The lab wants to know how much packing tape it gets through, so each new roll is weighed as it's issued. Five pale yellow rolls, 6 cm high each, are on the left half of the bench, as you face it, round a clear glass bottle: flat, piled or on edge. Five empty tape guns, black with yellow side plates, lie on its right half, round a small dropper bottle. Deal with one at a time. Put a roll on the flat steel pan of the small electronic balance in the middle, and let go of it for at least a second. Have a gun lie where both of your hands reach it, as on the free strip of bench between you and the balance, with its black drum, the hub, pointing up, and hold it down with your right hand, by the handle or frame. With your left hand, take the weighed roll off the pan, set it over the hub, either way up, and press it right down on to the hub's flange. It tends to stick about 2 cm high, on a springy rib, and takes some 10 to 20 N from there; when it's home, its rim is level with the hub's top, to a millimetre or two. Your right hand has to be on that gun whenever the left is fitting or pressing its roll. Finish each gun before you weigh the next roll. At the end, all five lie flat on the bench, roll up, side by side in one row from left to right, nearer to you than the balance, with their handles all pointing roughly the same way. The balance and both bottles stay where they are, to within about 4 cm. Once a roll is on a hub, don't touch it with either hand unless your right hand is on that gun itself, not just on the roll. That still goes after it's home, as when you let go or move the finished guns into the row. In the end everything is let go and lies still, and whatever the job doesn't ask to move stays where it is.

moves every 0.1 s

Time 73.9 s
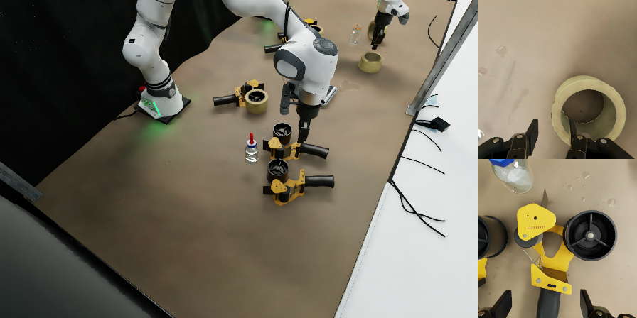C553 R548692416493600502519500598081e463573478 L661697565499600500479500402040e594591658

R501501501e503502505
R501501501
R501502501
hold
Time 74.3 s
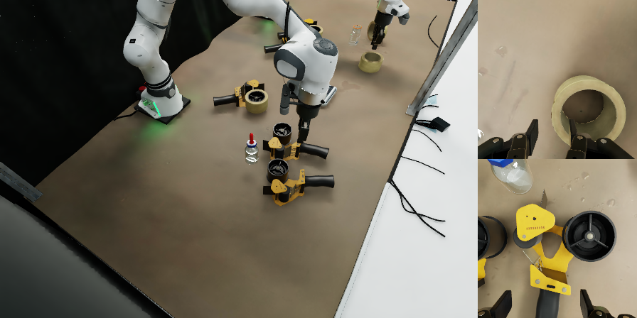C553 R548692417493600502519500598081e463574479 L661697565499600500479500402040e594591658

hold
hold
hold
hold
hold
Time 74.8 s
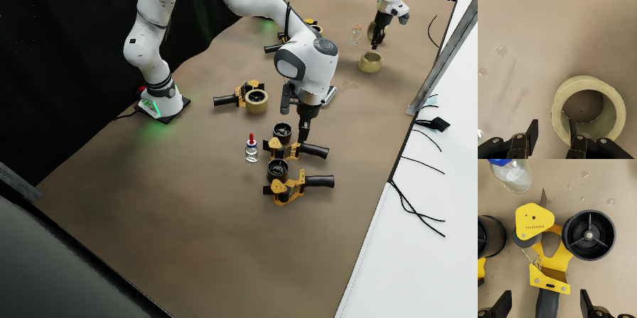C553 R548692417493600502519500598081e464574479 L661697565499600500479500402040e594592658

hold
R499510501 L500507499
R499521502 L500515499
R499529502 L501521498
R500528502 L502520498
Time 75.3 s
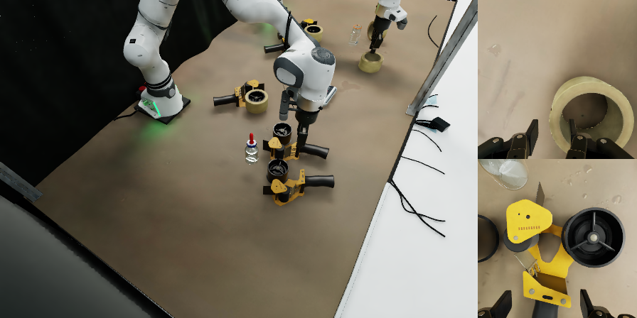C553 R548699417493600501519500598081e466576479 L661703565499600501479501402040e595594657

R500519501e510511506 L501515499
R500515500e509510507 L501512499
R501507501500500500460 L500506499499501499460
R501502501499500501460 L501502499499501499460
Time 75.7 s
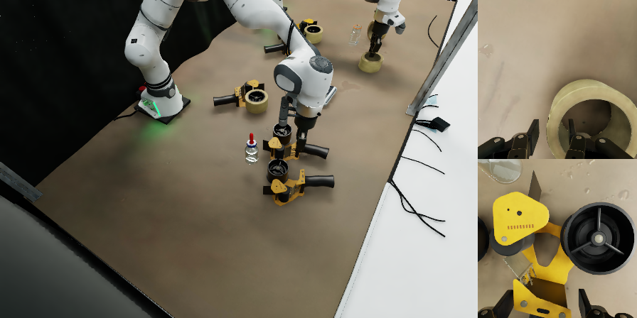C553 R548706418493600502519500598078e469580481 L661708565500600500479500402038e596597656

R500498499500500500460 L500499500500500500462
R499499500500500500460 L499499501500500500471
R498500501500500500460 L499499501500500500481
R498500501500500500460 L499499500500500500485
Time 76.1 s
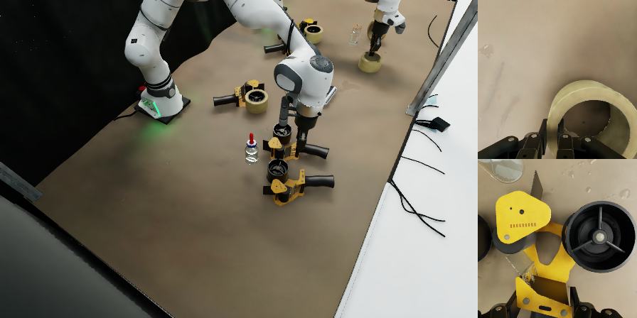C553 R548706417493600501519500598059e469580481 L662708565500600500478500402015e596596656

R499491501500500500460e500498508 L500490501500500500485
R499482501e497495509 L500481500500500500485
R501466501 L500468501
R501459500 L499464501
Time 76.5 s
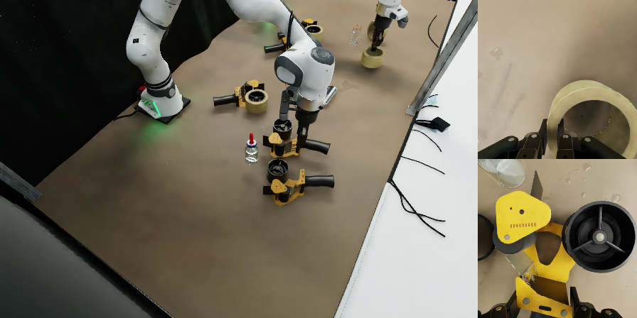C553 R548698418494600501519500598059e467577484 L662699565501600500478501402015e595593657

R498458498 L498472500
R499463499 L498483500
R501475500 L499495499
R501483499e499499507 L499498499
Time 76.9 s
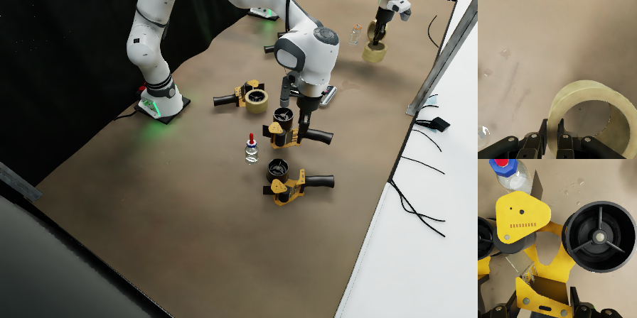C553 R547685418493600501519500598059e463572485 L662693565500600501478501402015e593590658

R500492498e502502506
R501496500
R502498500
R501498498
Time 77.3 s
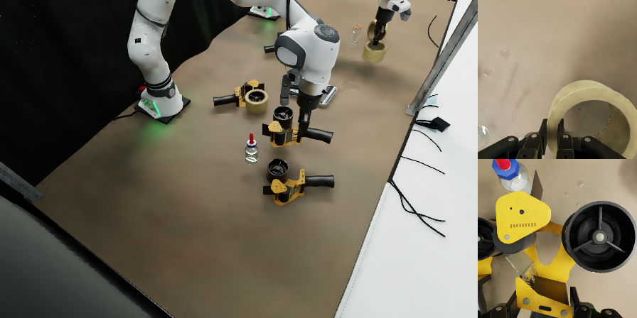C553 R547684418493600501519500598059e463572486 L661693565500600500478501402015e593590658

R501498498
R502498499
R501498499
hold
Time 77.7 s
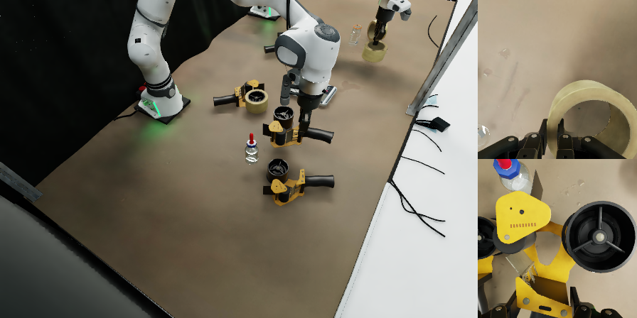C553 R548683417493600501519500598059e463572487 L661693565500600500478500402015e593590658

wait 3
R499489505500496501490 L490500495
R498479510500493501490 L479499490
R491469528500481500490 L458498481
R484469541500471500490 L446497475
